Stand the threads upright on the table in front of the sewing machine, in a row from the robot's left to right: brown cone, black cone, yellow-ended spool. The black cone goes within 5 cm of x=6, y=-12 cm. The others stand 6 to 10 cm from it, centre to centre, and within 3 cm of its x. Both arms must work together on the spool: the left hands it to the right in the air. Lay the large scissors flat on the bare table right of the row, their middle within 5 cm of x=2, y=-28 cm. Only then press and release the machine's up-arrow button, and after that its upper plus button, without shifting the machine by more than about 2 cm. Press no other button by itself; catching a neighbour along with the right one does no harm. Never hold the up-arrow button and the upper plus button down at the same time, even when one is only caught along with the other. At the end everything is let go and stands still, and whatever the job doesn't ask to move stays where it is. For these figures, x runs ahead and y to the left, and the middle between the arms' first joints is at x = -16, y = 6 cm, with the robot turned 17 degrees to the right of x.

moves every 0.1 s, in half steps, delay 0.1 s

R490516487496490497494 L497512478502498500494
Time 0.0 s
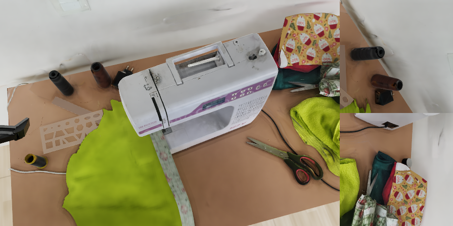C572 R616657295472558576594500534107e596642180 L401656305533558575591503458107e421649192

R479532474491482493494 L495524454504496498494
R469556459485472490486 L490546421505490495485
R462566450480466486489 L488554401509488495488
R459574442476462485482 L486564387507488493482e569462389
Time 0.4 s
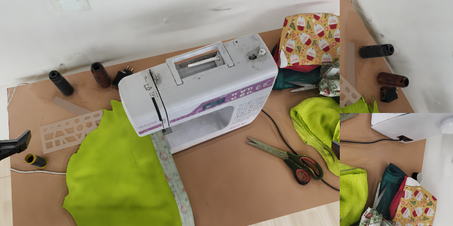C572 R610666288464567565586497551093e599637175 L400663291531552580592503462092e430647180

R455576441476460485487 L484566385505486493487e531430373
R459574442478462486483 L484568383503488494482
R459570444480464488489 L486570385503490494488
R469554457483472490488 L489556411501492494488e492430432
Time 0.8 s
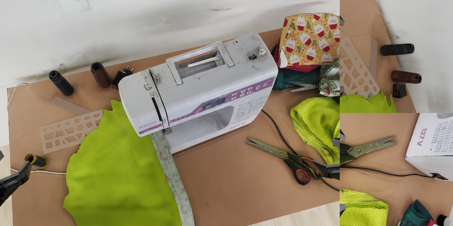C572 R602680277457579543568497573073e605630171 L397674270526544586595502470070e437636160

R476542467487478493493 L494544434500494496494e491450457
R488522483494488497500 L500522468
R495510491 L503510488
hold
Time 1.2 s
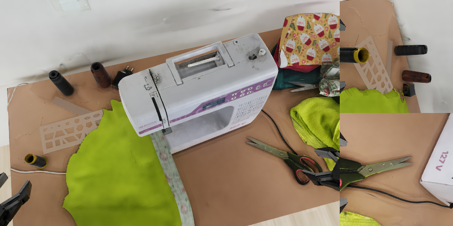C572 R599685273456583534561500579066e608628171 L397680262525544586596500472065e436629153

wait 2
R485514510 L505512522
R471528524500502500500 L509524541
R460542535500502500495 L515526559e454510522
R454550538500502500495 L516526565e444506521
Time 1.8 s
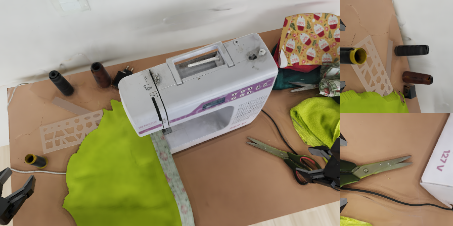C572 R594690276456583534562500579065e607630174 L398683269523543587597501474065e433631156

R465546528 L520522550
R478540517 L517514542
R491524509 L507506525500500500460e461490507
R497512504 L501500510500500500460e453476498
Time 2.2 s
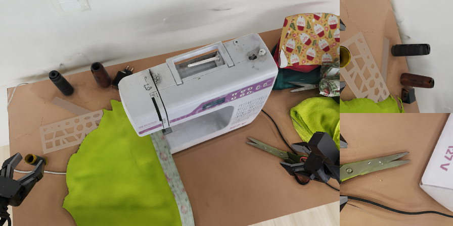C572 R589699280456583534562501578062e606633178 L400686278524543587596500474053e426632159

R501504506502500500460 L501506494496502500460
R500500504502500500460 L502506496498502498467
R500498504502500500460 L502504498500500500472e482488498
R500498502502500500464 L500504498500500500472e484488498
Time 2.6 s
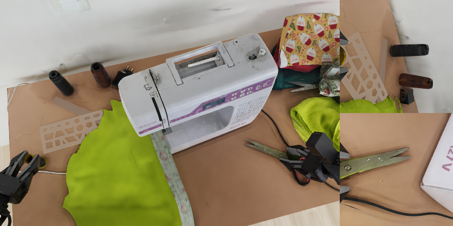C572 R589699280456583534562500579037e606634178 L400686278524543587596500473029e422629159

R500498502502500500464 L501482494498502500472
R502500502500500500464 L497460492
R502484502 L495448489
R502468502 L494454483e477450477
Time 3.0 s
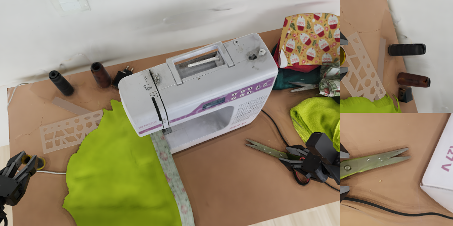C572 R589698280456583534562500578037e606633178 L400680276525544586596500472029e419625156

R500462502 L497474488e470458485
R500468500 L500492496
R500482500 L500496504
R500494500 L500494504
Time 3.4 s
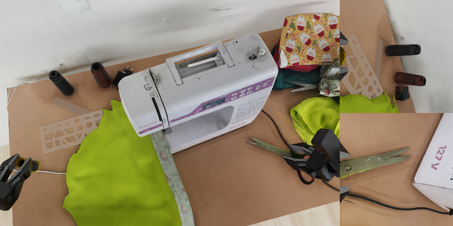C572 R589692281456583535562500579037e607632178 L400678274525545586596500472029e417620154

L500494504
L500496504
L500496504
hold
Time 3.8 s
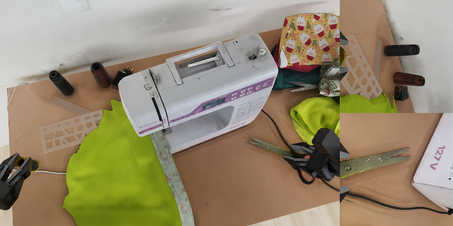C572 R589692281456583534562500579037e607632178 L400677275525544586596500472029e416619154

hold
hold
R493500493500514500490 L519494494500508500490
R486500488500526500490 L539490489500516500490
R478502481500538502490 L560486483500526500490
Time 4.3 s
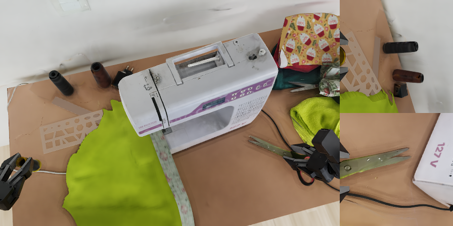C572 R588692279460583538569500572037e603634175 L403676274529544585595500467029e415617153

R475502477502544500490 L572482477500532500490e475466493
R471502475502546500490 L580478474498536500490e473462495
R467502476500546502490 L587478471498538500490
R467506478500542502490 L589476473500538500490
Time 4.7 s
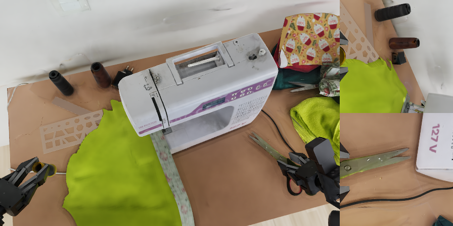C572 R584693274476583550590499544037e588639167 L420671269550544575583501444013e411612153

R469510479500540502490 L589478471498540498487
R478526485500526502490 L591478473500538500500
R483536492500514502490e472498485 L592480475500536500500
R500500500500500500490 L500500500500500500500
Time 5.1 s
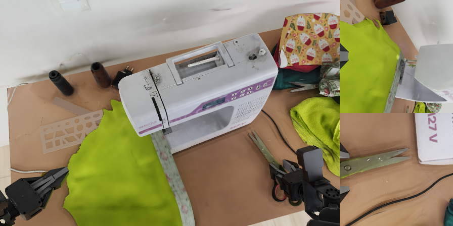C572 R580697272487583554597500525037e575641164 L439666264568544558565500424000e407608153

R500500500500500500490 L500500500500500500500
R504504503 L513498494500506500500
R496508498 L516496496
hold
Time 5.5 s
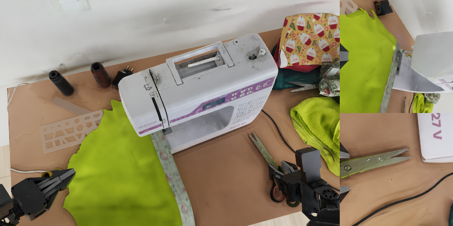C572 R580697271486583554597500525037e576641163 L439666264568543559565500424000e406607153

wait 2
R496506500 L475500491491498507540
R496512498 L448500486484494516540
R496512498 L413494480477490525540
R498510500 L390492473470488532540
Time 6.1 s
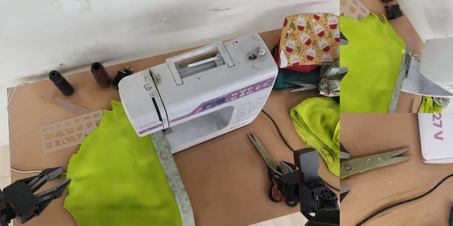C572 R580699271486583554597500525037e576641163 L429666261561556556568498427042e405601153

R500504500500500500526e524492499 L382490472468488536530
R500502500500502500526e528490499 L386488473468488534517e484456502
R506502497500500498523 L413488480475492525505e488474503
R502502498500500500507 L438488489486494518500
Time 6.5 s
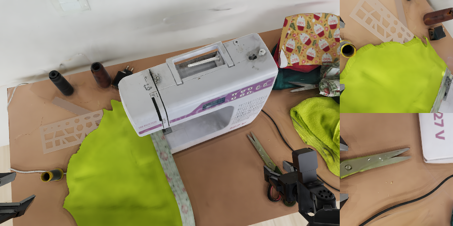C572 R580699272487583555597500524061e578640163 L406665255542579545575498433072e402592152

R498476498 L469496494493496509500
R494452499 L490498499
R492442503e527494505
R494446503e529496507
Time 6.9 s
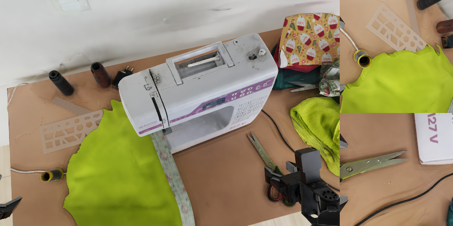C572 R578692271486583554597501524062e579639163 L402664254538582543576499435072e401590153

R500468502
R500488504
hold
hold
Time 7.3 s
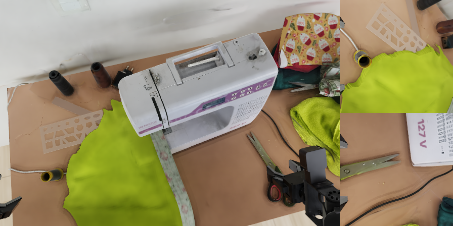C572 R578688271487583554597500524062e582639163 L402664254538582543576499435072e401590153

hold
hold
hold
hold
hold
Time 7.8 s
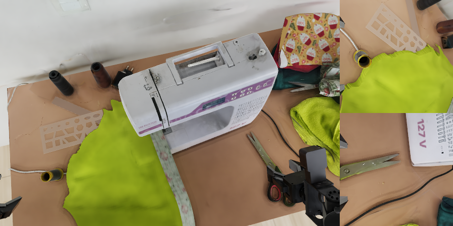C572 R578688271487583554597500524062e582639163 L402664254538582543576499435072e402591152

L506512499513500494500
L510524501525498487500
L510542497534492478500
L512546499541494475500
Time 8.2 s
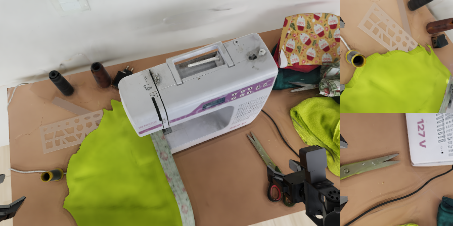C572 R578688271487583555597500524062e582639163 L405667255544570556576504435072e407597150

L514552496541492475494
L516550500539492475494
L522552512536494478494
L527554523532494480500
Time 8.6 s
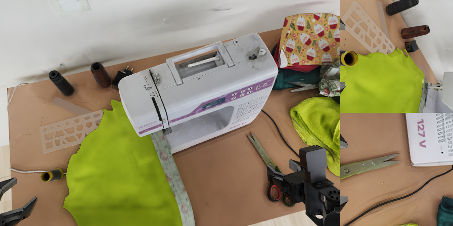C572 R578688271487583555597500524062e582639163 L408677256551542574579510440066e415613151

L530546533520496485500e503560538
L531540539509498493500e488536532
L526530535
L524524533
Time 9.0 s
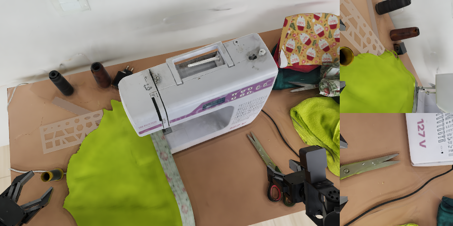C572 R578688271487583555597500524062e582639163 L414685263553532579581511442065e417624157

L513512521500500500460
L505504505500500500460
L500504500500500500460e484490502
L500504500500500500467e482488502
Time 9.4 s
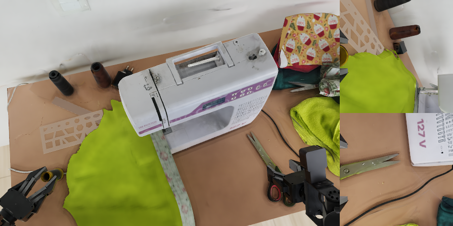C572 R578688271487583555597500524062e582639163 L415686266553531579581511442030e416626159

L502504496498500500472
L502504496500498500472
L501474494492500499472
L499444494486500500490
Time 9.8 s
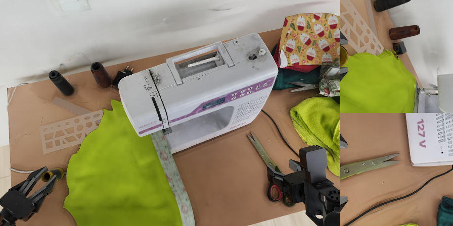C572 R578688271487583555597500524062e582639163 L416685265553533578581508442030e413622158

L500432498480502500490
L502442502472502499490
L502464504484502502490
L504484502
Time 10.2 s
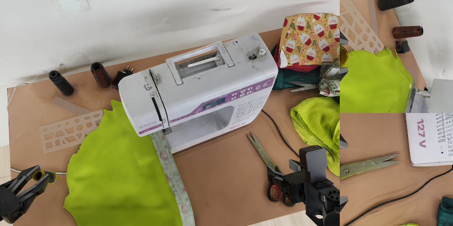C572 R578688271487583555597500524062e582639163 L415674265553544572581500441030e409611154

hold
hold
hold
hold
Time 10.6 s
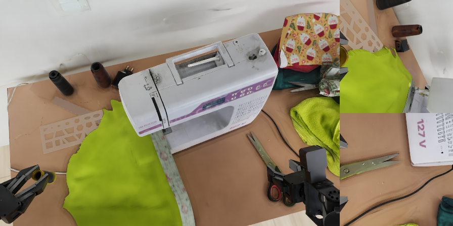C572 R578688271487583555597500524062e582639163 L416674265553544572581500441030e408609153

hold
hold
R479494496502488504500 L530492496500510500490
R459488495505476507500 L559484489500522500490
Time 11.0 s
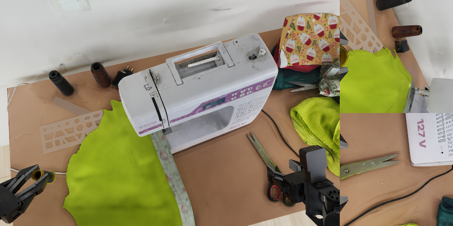C572 R577687271484582555596500527062e584637162 L418673265554544571579500439030e407608154

R440484485508464513500 L595474483500534498490
R427480482512456517500 L618466478500542498490
R427482477512452517500 L631466480500542500490
R425484477510450517500 L633470482500538500490e482502516
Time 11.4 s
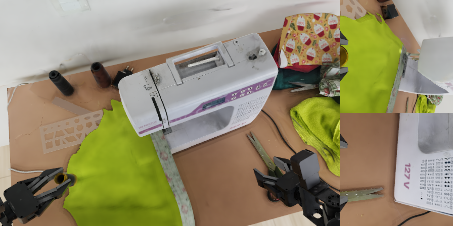C572 R562682270458573554583507556062e591631159 L440667261572545554560500420030e403606156

R425482479510450515500 L635474486500534498490e483516522
R423482479512448517500 L634476492500532498490
R421480479512448519500 L637478498502526498490
R423480481512450517500 L637480500502522498490
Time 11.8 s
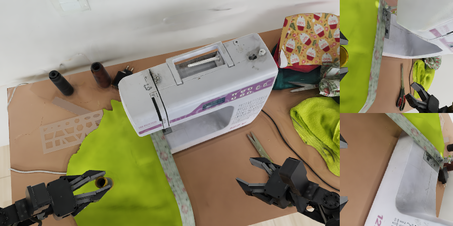C572 R546677266431562539555509583062e600628163 L467663259581545537541500409030e398610163

R421478483512450517500 L639486501500520498490
R421478483512448519500 L640486505502518498490e494586585
R424478485512450519500 L638486506504518498490e515600589
R428478486512454517500 L636484506503516496490
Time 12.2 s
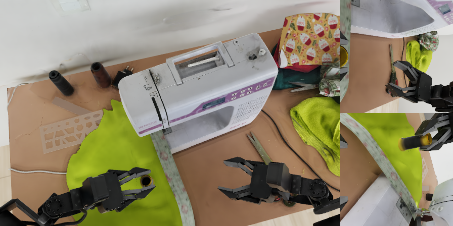C572 R530672262414549515520505598062e606631173 L495662260585546527530499405030e396624178

R442482489510464513500 L607484505502514498490
R455488493507474509500 L579484505502510498490
R475494497504486503500 L541490505
R492498499 L514494502
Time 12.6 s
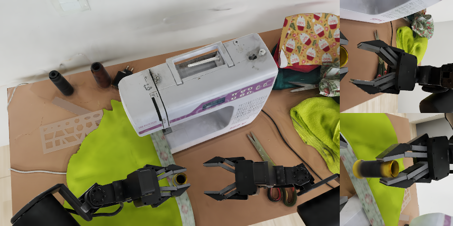C572 R520669261409542501501500600062e607635182 L511660260587544521523499403030e401637190

hold
R500502496
R500502496
R500502496
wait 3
R477506497
R455512497
R442506501
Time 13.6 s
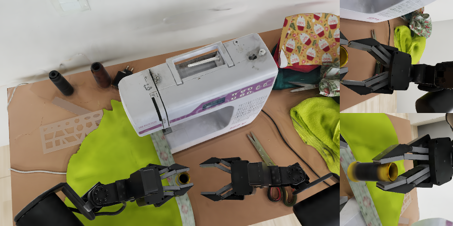C572 R516671260410543500500500600062e605637184 L511660260587545521524500403030e402638191

R442502501
R450498502
R458496503
R476494503500502502460
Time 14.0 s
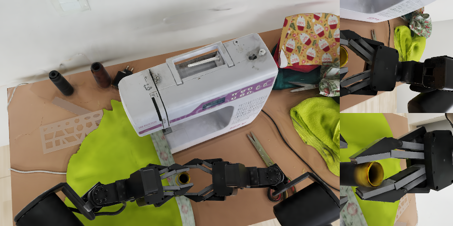C572 R506672260410543499500500600062e601641186 L511660260587545521524500403030e402638191

R490494503500500502460
R498498504500500500460
R498498502500500500466
R500498500500500502466
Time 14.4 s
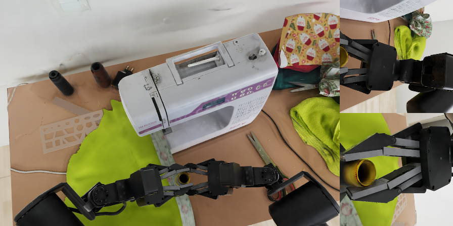C572 R505671260410543500500500600035e600641186 L511660260587545521524499403030e402638191

R500498500500500502466
hold
hold
hold
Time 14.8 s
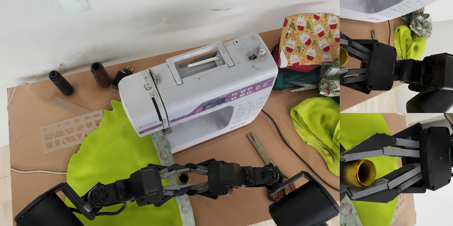C572 R505671260409542500500500600035e600641186 L511660261587545521524500403030e402638191

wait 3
L500500500500500500532
L500500500500500500532
L500500500500500500526
L500500500500500500508
hold
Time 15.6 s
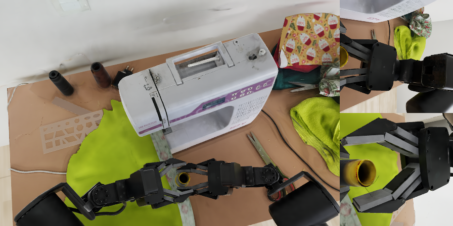C572 R505671260409542500500500600035e600641186 L511660261587545521524500403060e401637190

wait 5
R520500502 L473492493
R538500501 L446484486
R568508510500506498490 L412494484500494500500
R589514518500510498490 L388502487498488500500
